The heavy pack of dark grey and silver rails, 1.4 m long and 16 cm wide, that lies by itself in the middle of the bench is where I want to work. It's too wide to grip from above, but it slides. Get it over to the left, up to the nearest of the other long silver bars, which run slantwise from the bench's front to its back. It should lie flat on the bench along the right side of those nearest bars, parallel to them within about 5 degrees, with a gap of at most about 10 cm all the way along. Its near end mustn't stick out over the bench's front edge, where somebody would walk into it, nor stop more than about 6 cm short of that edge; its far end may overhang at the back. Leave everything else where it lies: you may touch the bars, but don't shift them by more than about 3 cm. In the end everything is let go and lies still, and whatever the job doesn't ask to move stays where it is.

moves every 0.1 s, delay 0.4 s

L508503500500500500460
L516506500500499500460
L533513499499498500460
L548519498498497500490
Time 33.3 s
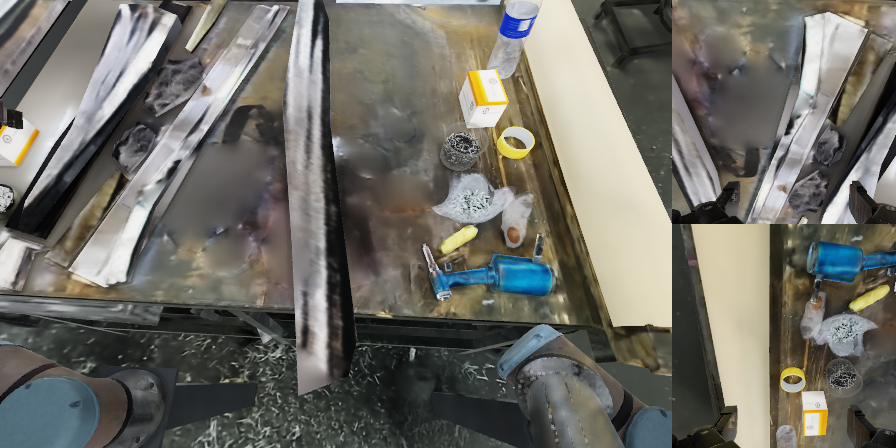C564 R627584320503587549400502503088 L378585329503587549400502503087

L568527495498496500460
L583533491498495500460
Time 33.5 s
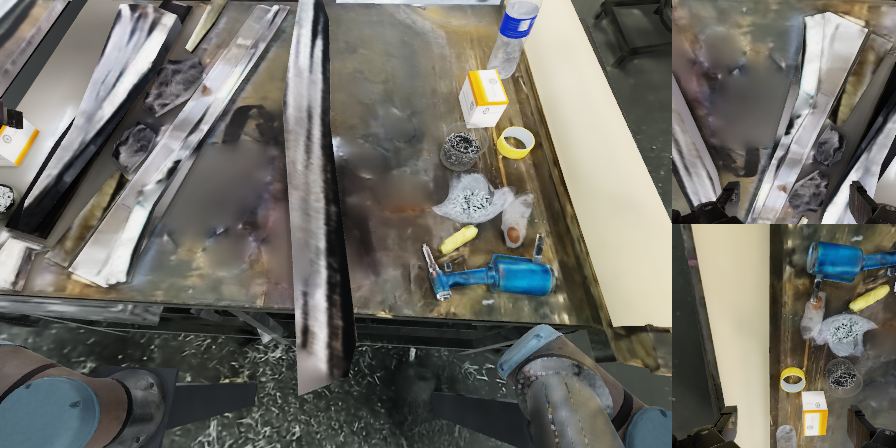C564 R627584320503587549400502503088 L378585329503587549400502503087

L593538485498494500460
L598541479498494500460
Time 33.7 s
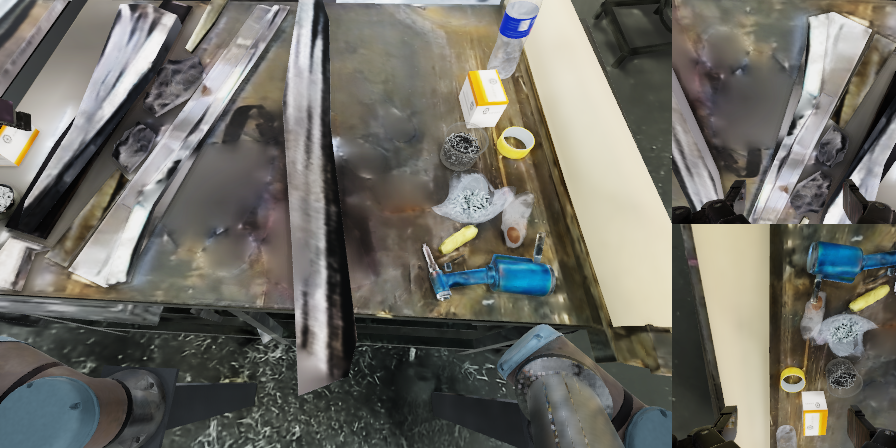C564 R627584320503587549400502503088 L381586329503587549400502502072

L599543472497494500460
L599544466497494500468
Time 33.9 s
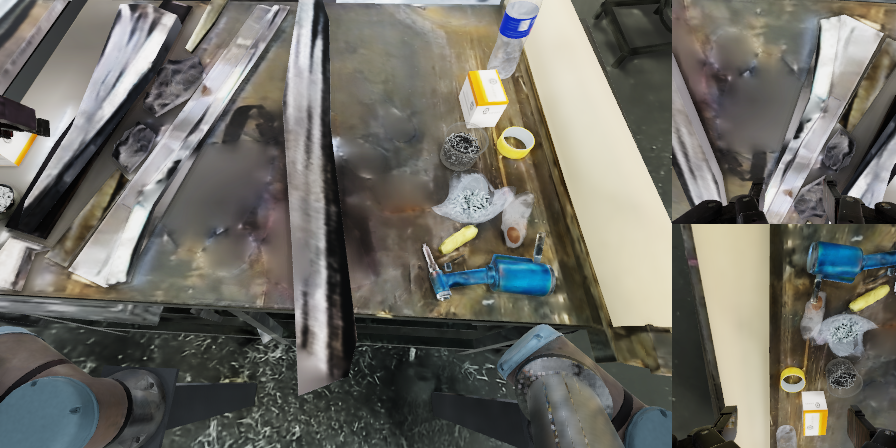C564 R627584320503587549400502503088 L389589329502588548400502501049

L597545460497494500482
L595546454497493501491
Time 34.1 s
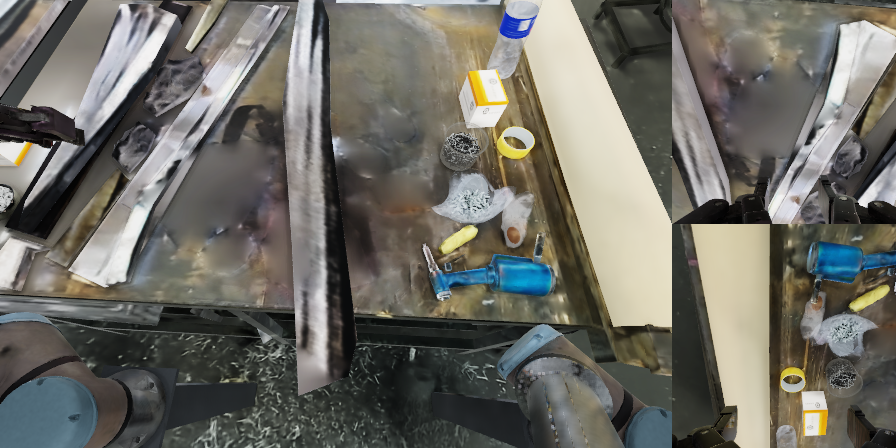C564 R627584320503587549400502503088 L400593328501588547400502498038

L592546447498493501495
L589547442498493501500
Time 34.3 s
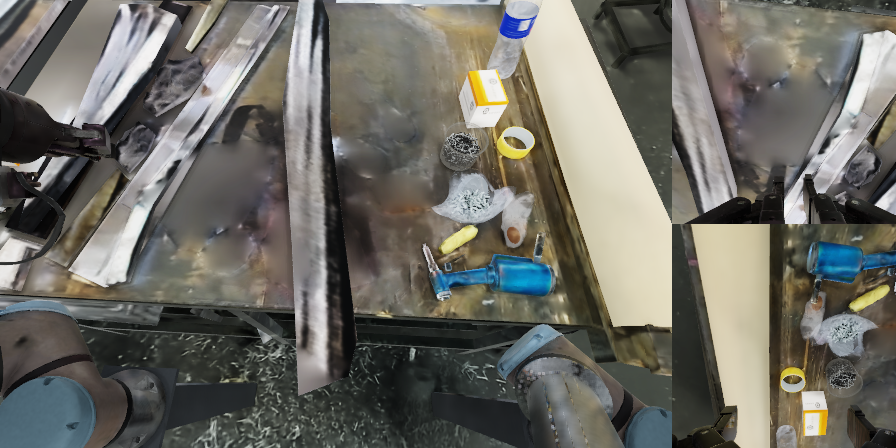C564 R627584320503587549400502503088 L412598325500589546400503495013

L584547436498493501500
L580548432498494500500
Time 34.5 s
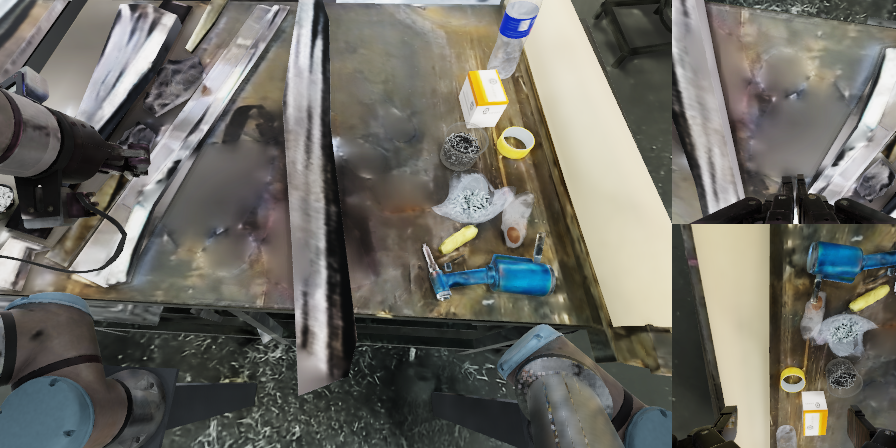C564 R627584320503587549400502503088 L424604321499589545400503493003

L575549428497494500500
L572549424497494500500
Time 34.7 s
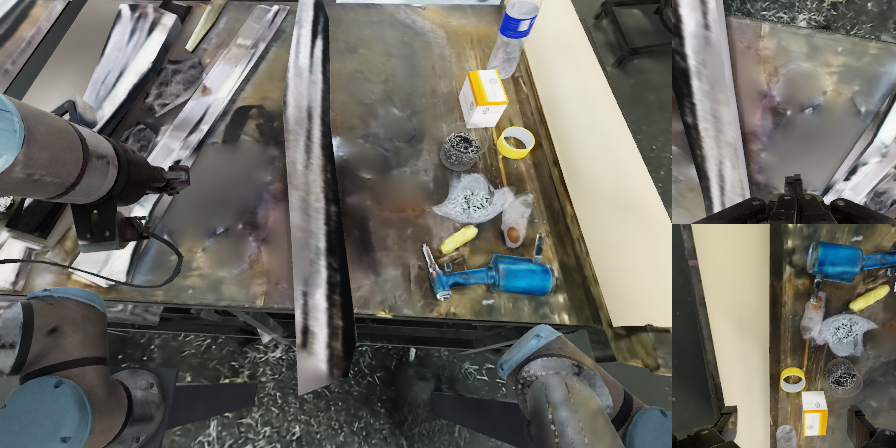C564 R627584320503587549400502503088 L435609315498590544401502490000

L567550420497494500500
L564551418497493500500
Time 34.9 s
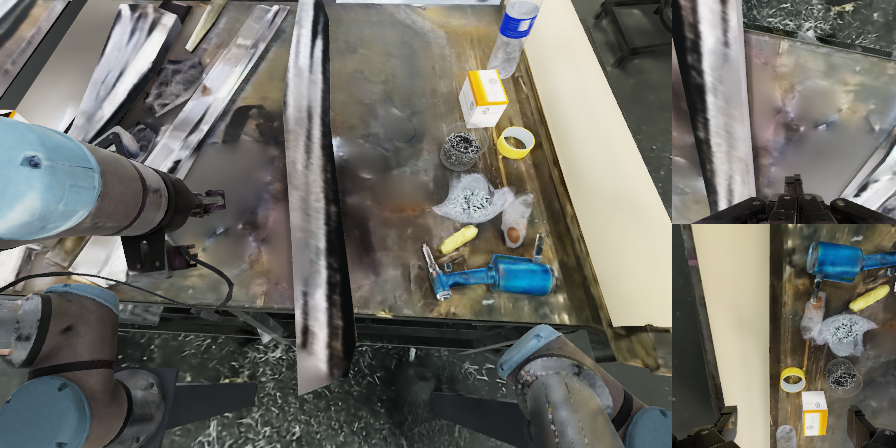C564 R627584320503587549400502503088 L448616306496590543401502486000

L559553415497493500500
L555555413497493500500
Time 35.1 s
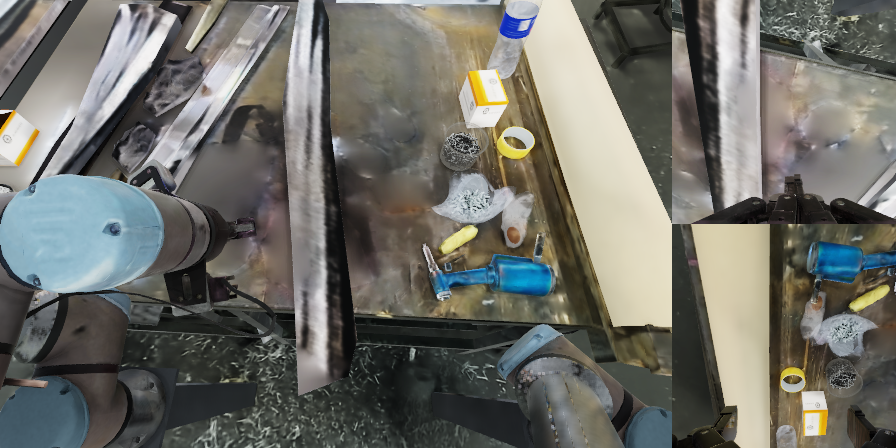C564 R627584320503587549400502503088 L457622298495591541401502484000

L550557412497493500500
L546560411497494500500
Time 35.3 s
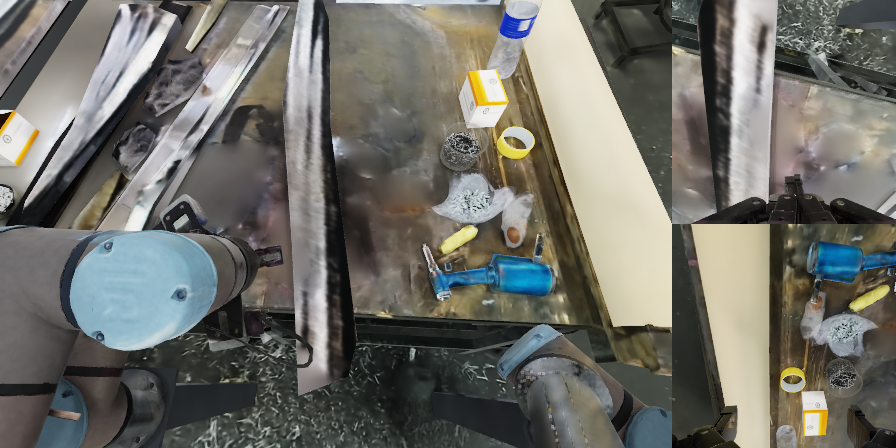C564 R627584320503587549400502503088 L464626291494591540402502482000

L541564412497494500500
L537568413497494501500
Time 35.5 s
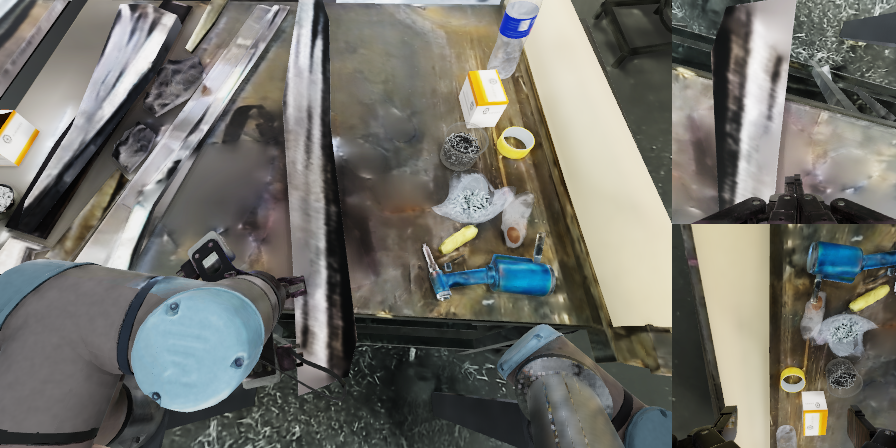C564 R627584320503587549400502503088 L473634278493592539402502478000

L530571421497494501500
L524573429498494501500
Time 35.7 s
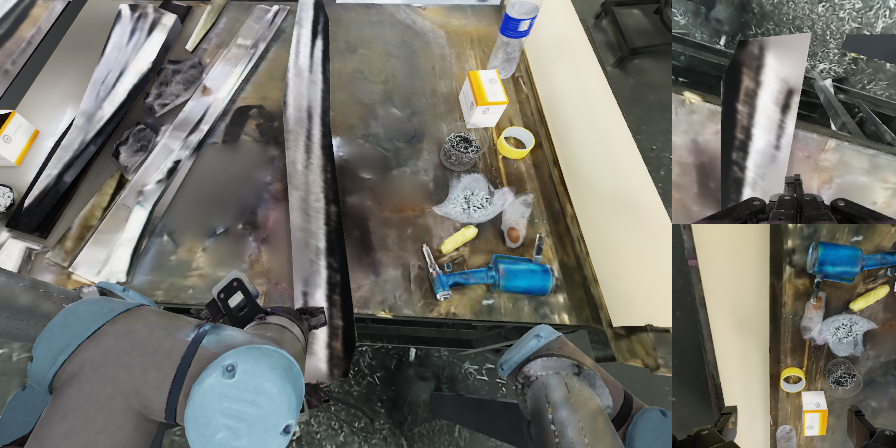C564 R627584320503587549400502503088 L479641268492592537403501476000

L517568444498495500500
L511564457498495500500
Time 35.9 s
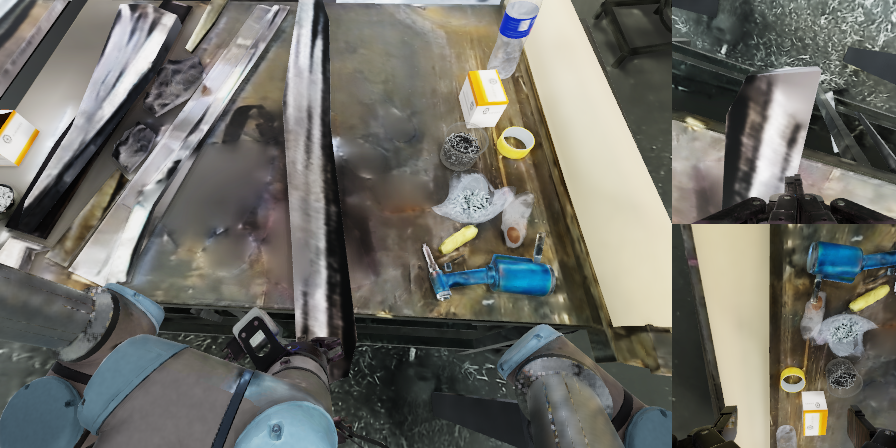C564 R627584320503587549400502503088 L483646260491593536403501474000

L507551471499496500500
L503540482
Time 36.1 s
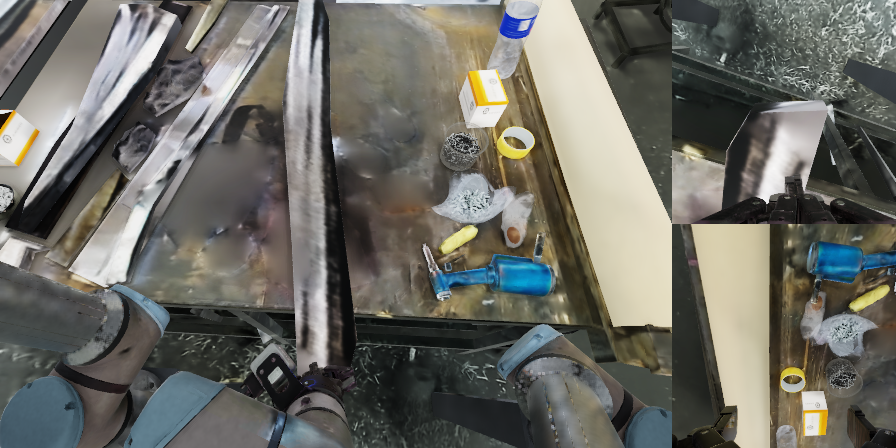C564 R627584320503587549400502503088 L488655250490593535404501471000

L502527489
L500516494
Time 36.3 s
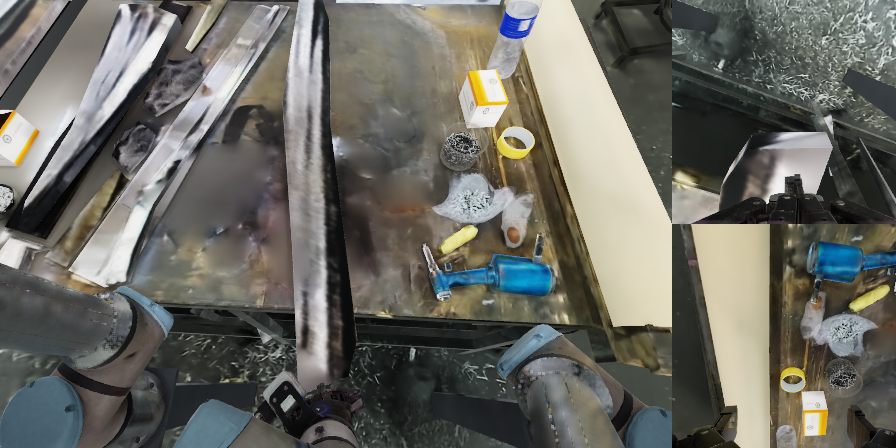C564 R627584320503587549400502503088 L490663243489593534405500469000

L500509497
L500505499
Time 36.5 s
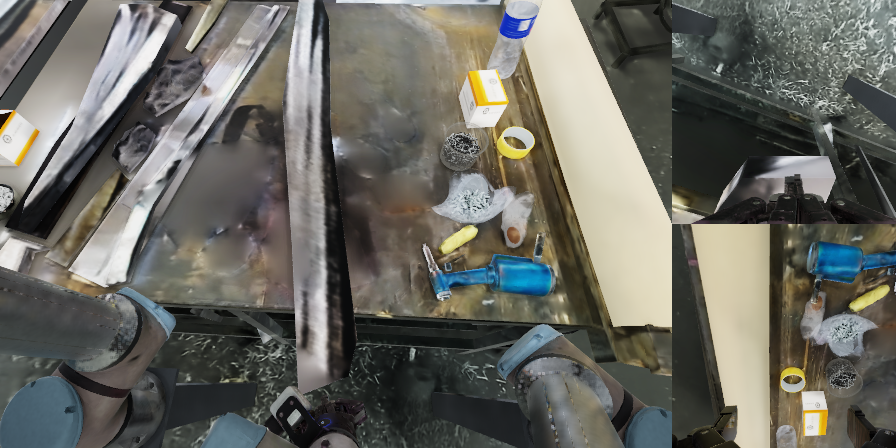C564 R627584320503587549400502503088 L491670239489594533405500468000

L500503499
hold
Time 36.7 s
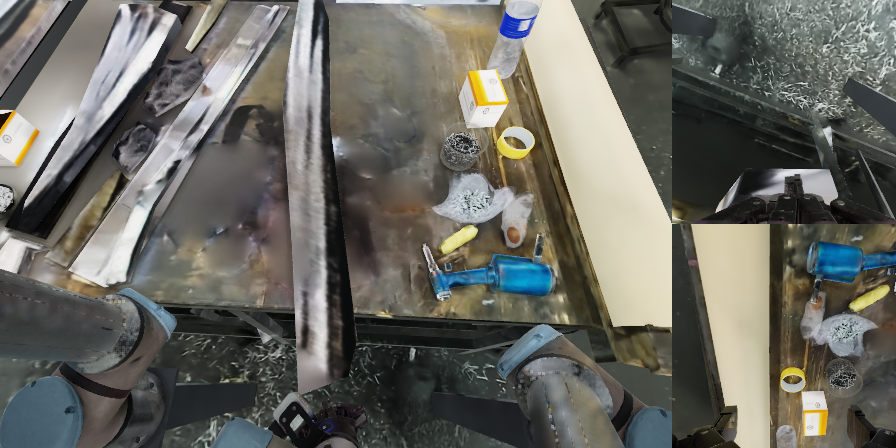C564 R627584320503587549400502503088 L492674237488594533406500467000

hold
hold
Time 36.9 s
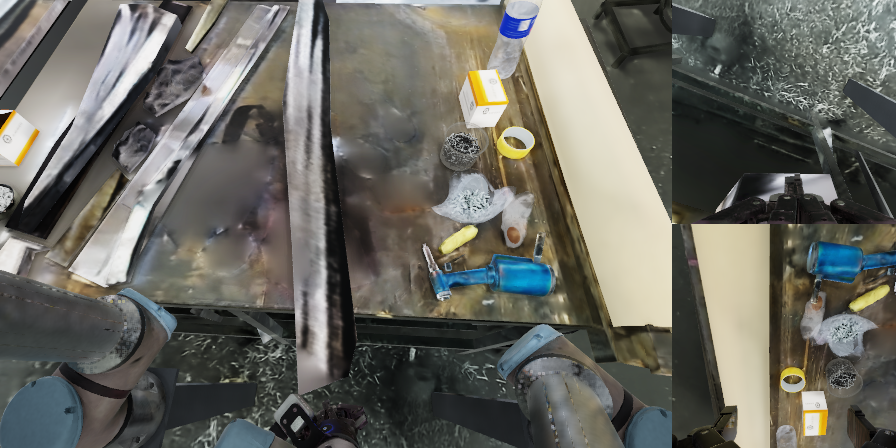C564 R627584320503587549400502503088 L492674237488594533406500467000

hold
hold
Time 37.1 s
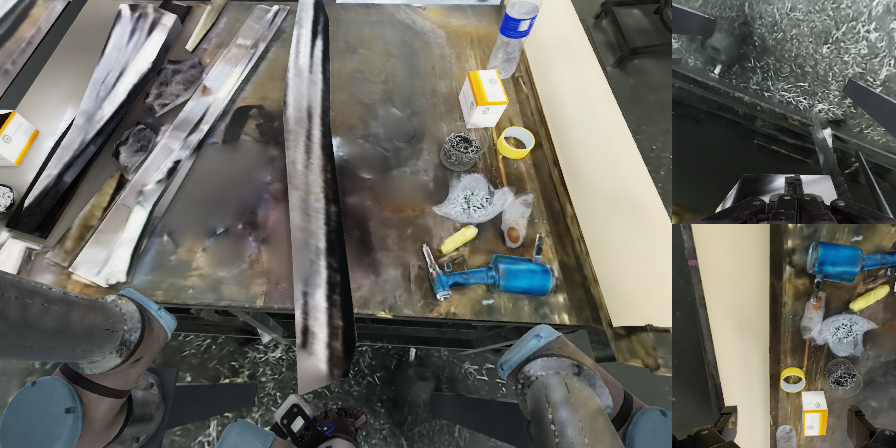C564 R627584320503587549400502503088 L492675237488594533406500466000

hold
L499505502
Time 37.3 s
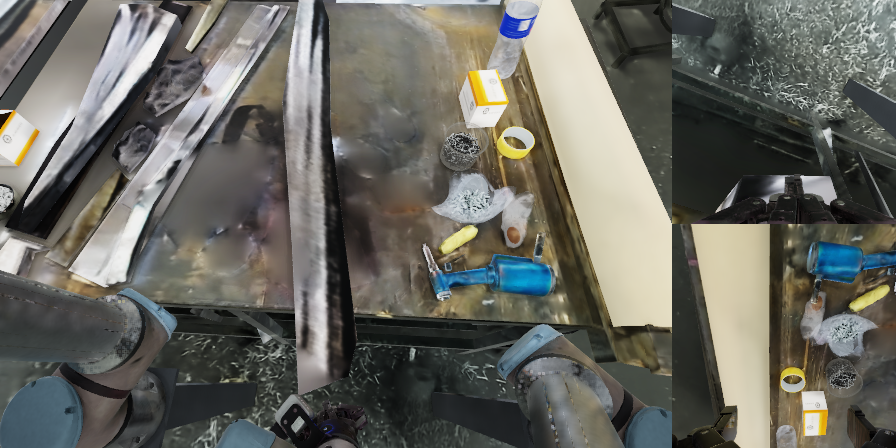C564 R627584320503587549400502503088 L492675237488594533406500466000

L499511503
L499516505
L498520506
L498522507
L498523507
L498524507
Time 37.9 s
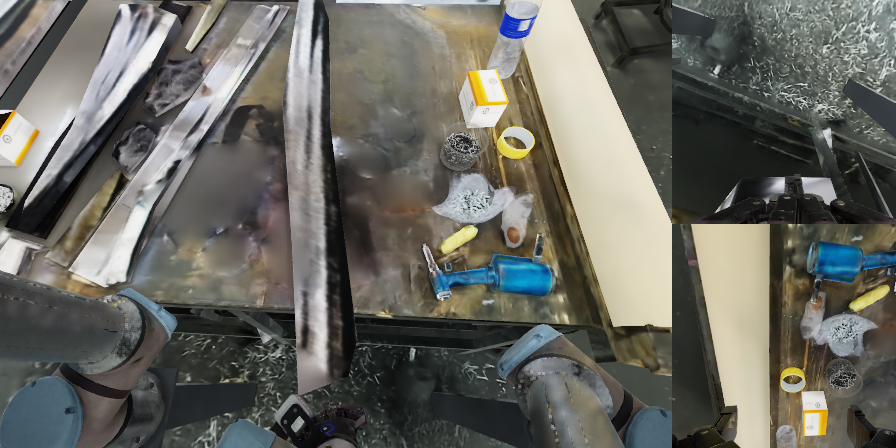C564 R627584320503587549400502503088 L491676237488594533406500466000

L498524507
L498521509
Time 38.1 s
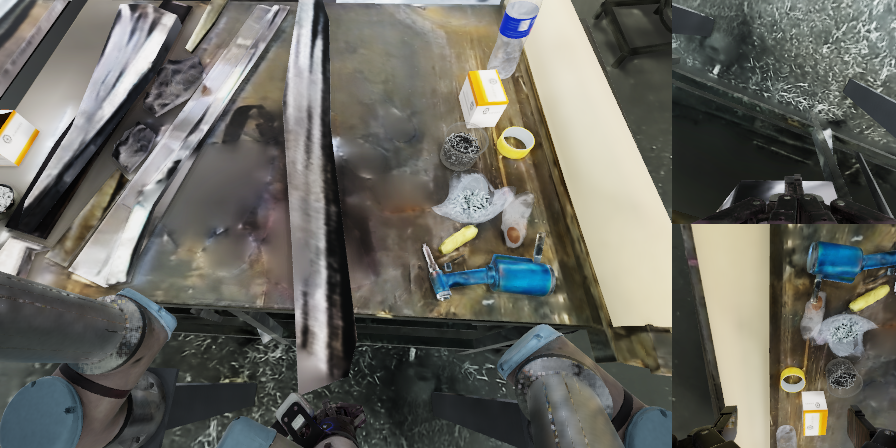C564 R627584320503587549400502503088 L491678238488594533406500466000

L497517510
L497511511
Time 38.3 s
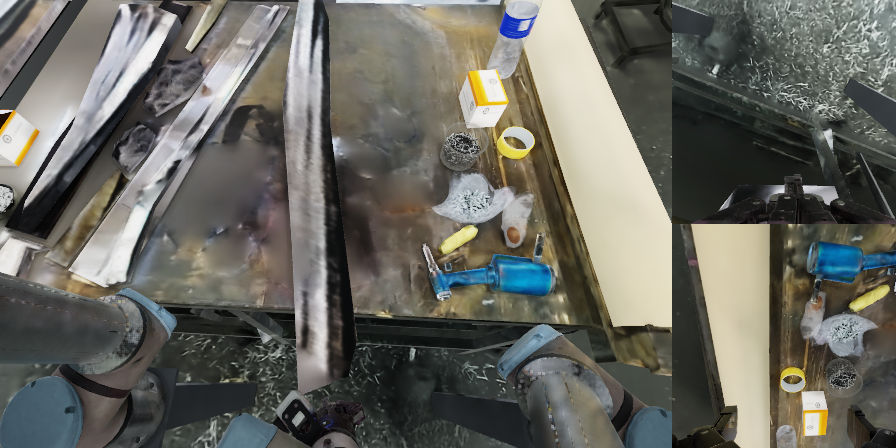C564 R627584320503587549400502503088 L491682238488594533406500466000

L497507511
L497504511
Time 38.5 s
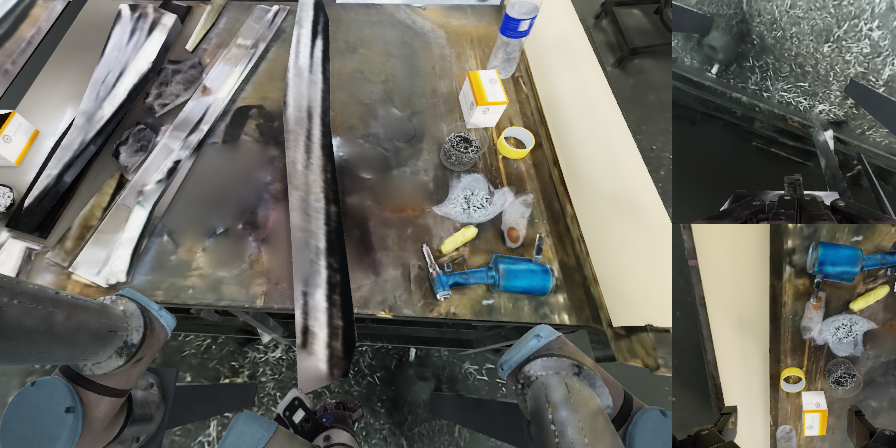C564 R627584320503587549400502503088 L491684239488594533406500466000

L497502511
L496501511
